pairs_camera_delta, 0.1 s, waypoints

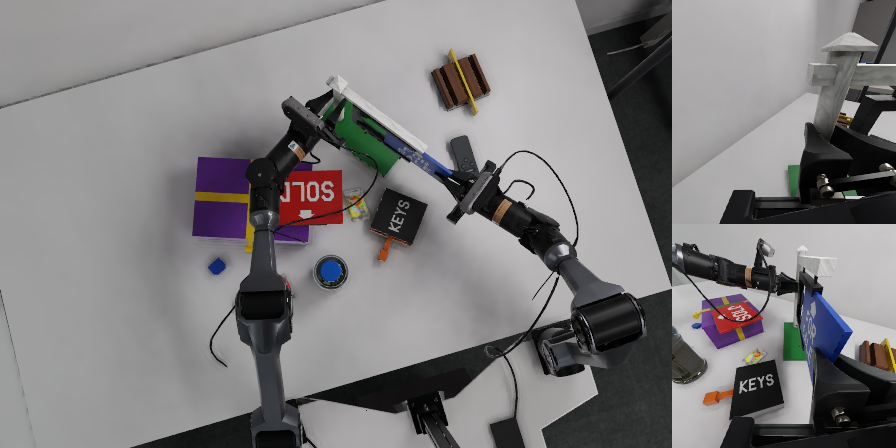R 210 -99 1342, -76 -53 38, 59 -80 8, 6. L 4 -250 1343, 63 -74 23, 77 63 -7, 21. Camera 1470, -1 -10 -99

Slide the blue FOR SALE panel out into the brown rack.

R: position x=+31 y=+25 z=+0 rotation rx=+0.1 ry=+1.2 rz=-0.5 grip=-6 | L: position x=-17 y=-5 z=+1 rotation rx=+0.0 ry=-0.3 rz=-2.7 grip=-14
